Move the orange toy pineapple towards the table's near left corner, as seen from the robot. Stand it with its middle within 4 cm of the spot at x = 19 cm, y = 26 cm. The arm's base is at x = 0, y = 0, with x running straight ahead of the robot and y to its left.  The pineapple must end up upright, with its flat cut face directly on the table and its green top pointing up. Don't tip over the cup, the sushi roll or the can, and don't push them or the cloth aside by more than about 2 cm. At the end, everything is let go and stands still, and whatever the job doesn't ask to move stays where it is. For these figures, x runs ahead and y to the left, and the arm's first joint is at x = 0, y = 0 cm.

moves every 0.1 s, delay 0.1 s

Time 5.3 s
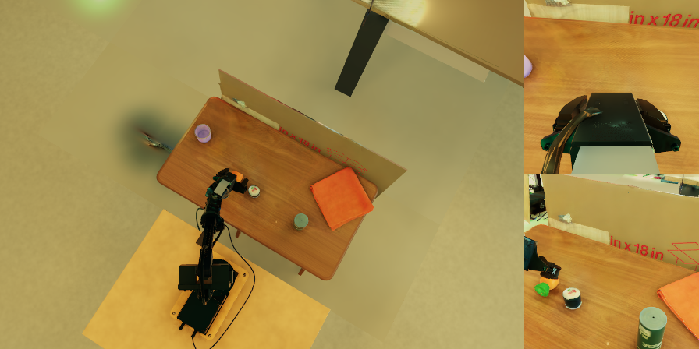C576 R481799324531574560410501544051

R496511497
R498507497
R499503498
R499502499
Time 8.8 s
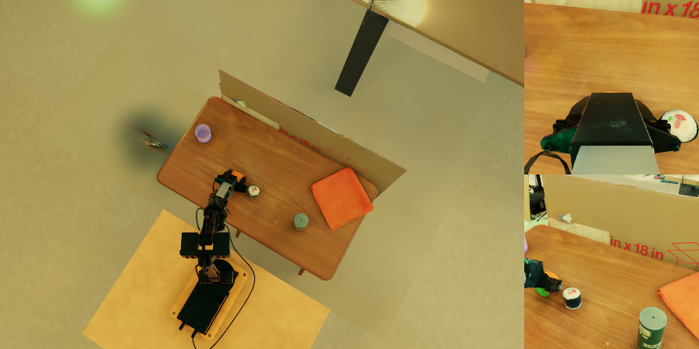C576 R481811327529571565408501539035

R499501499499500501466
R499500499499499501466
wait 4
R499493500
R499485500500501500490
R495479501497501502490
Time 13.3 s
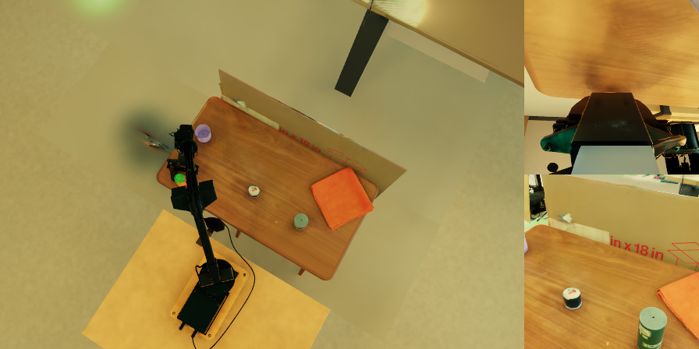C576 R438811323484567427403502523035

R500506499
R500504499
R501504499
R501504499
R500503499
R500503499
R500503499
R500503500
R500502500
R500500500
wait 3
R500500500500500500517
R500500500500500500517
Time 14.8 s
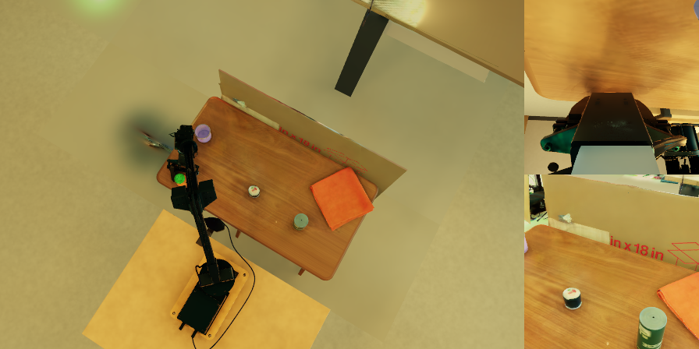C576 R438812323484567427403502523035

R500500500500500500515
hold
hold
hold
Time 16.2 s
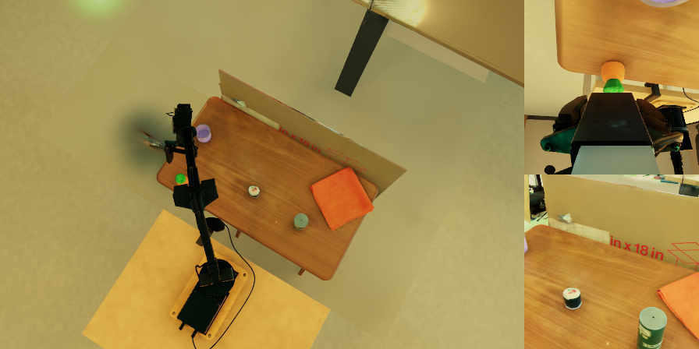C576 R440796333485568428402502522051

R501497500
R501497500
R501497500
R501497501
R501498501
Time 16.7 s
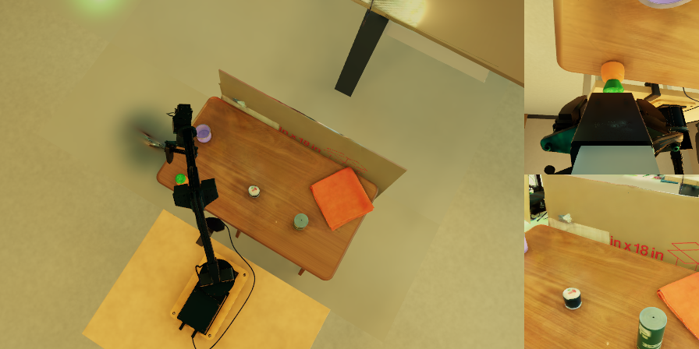C576 R440796332485567427402502522051

hold
hold
hold
hold
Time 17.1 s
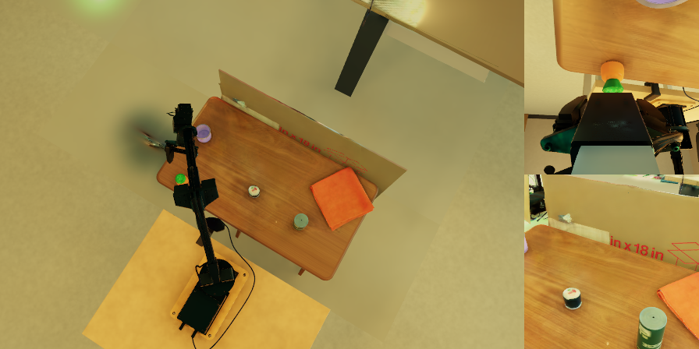C576 R440795333485567427402502522051

hold
hold
hold
hold
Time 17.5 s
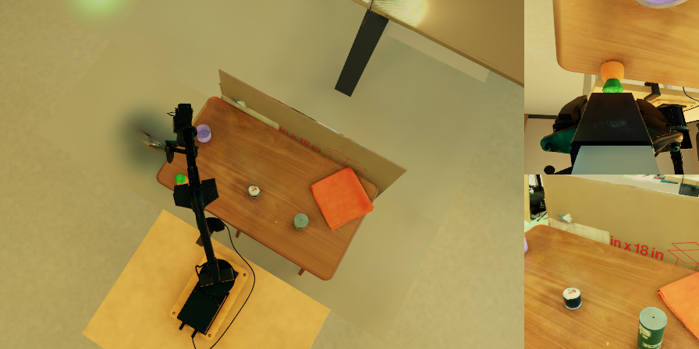C576 R440795333485567427402502522051

hold
hold
hold
hold
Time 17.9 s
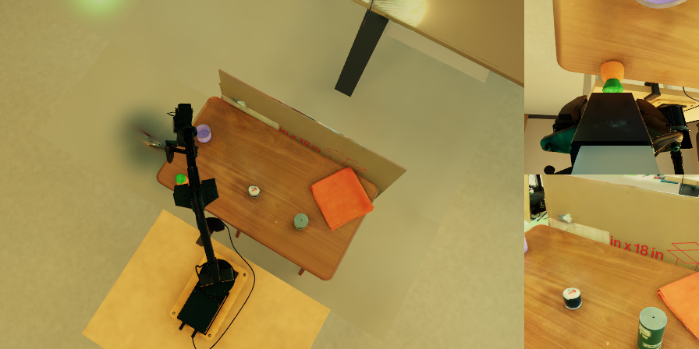C576 R440795333485567427403502522051

done
